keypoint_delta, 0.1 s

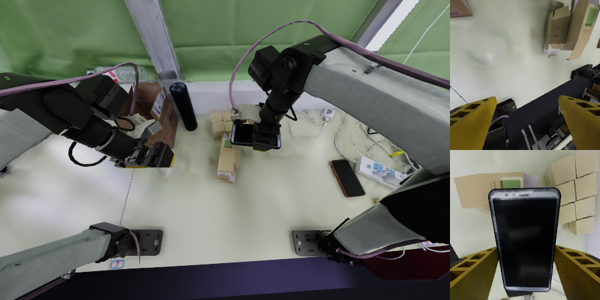R 99 389 249, -18 98 0, 11 2 99, 77. L -191 372 143, 40 91 -7, 90 -40 -13, 93. Camera 565, -1 89 45, 100 1 0

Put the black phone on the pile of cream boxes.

R468503485503501508506499495 L500500500504498499496501501
